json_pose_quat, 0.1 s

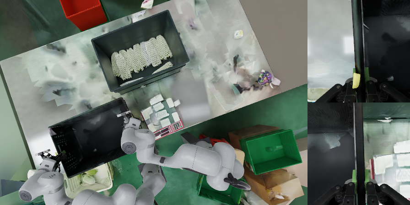R 501 200 341, 38 -1 -92, 0 -100 1, 15. L 459 737 333, 34 -2 -94, -1 -100 2, 15. Camera 493 22 1355, 6 -2 -100, -37 -93 -1
{"right": {"position": [0.501, 0.200, 0.341], "rotation": [0.003, 0.981, 0.002, 0.196], "gripper": 0.015}, "left": {"position": [0.459, 0.737, 0.333], "rotation": [0.012, 0.985, -0.002, 0.171], "gripper": 0.015}}

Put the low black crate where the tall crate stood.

{"right": {"position": [0.517, 0.239, 0.331], "rotation": [0.002, 0.982, -0.010, 0.186], "gripper": 0.000}, "left": {"position": [0.473, 0.780, 0.329], "rotation": [-0.002, 0.984, -0.008, 0.179], "gripper": 0.000}}
